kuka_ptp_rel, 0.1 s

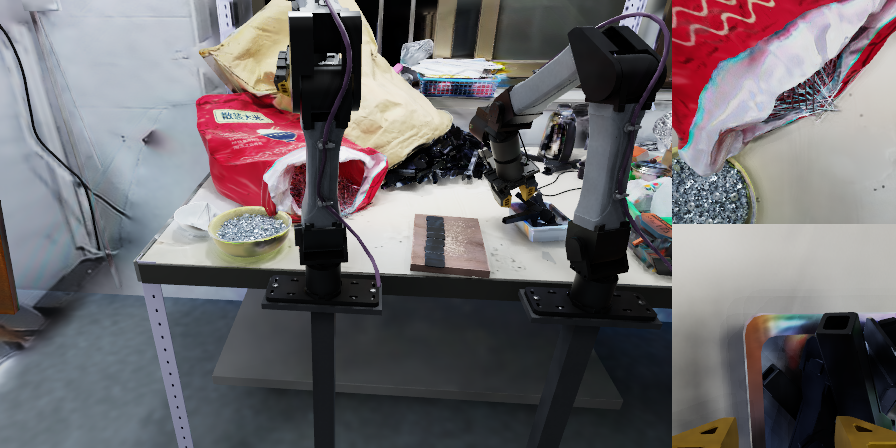R joints 21 99 61 -44 26 6, 326 -183 67, 28 -36 -89, 16 -90 42, 32. L joints 12 77 96 -83 5 11, 275 273 313, 46 1 -89, 0 -100 -1, 93. Camera -678 155 521, 88 7 -47, 8 -100 0

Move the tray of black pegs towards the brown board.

R: PTP_REL {A1 0.04, A2 0.27, A3 -0.29, A4 0.54, A5 0.01, A6 0.05}
R: GRIP(31.8)
